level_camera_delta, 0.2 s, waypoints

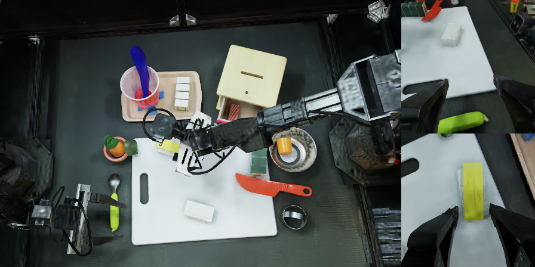R -64 838 230, -44 89 14, 31 0 95, 39. L -201 815 46, 93 36 -6, -6 0 -100, 60. Camera 882, -1 95 31, 100 1 0

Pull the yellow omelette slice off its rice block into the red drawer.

R500500500500500500467 L500500500500500500501
